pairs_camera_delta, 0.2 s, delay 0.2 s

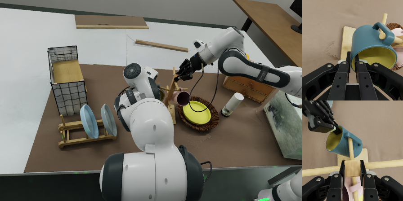R 130 -118 1027, -67 48 57, 4 -74 67, 26. L -5 -23 1065, 18 25 95, 97 -22 -13, 10. Camera 966, 18 -65 -74

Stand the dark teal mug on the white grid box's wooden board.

R: position x=+7 y=+18 z=+23 rotation rx=-0.8 ry=+1.6 rz=-2.4 grip=-25 | L: position x=-32 y=-15 z=-10 rotation rx=+1.0 ry=-1.7 rz=+3.1 grip=-10
